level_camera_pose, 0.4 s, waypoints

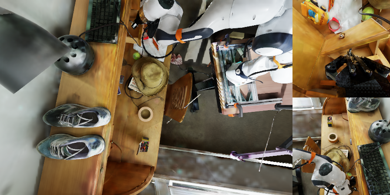R -73 709 516, -44 83 33, -62 -1 -79, 7. Camera 944, 0 100 6, 100 0 0
R482677379456583533438499421007

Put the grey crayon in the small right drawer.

R475684381460586532437500422000
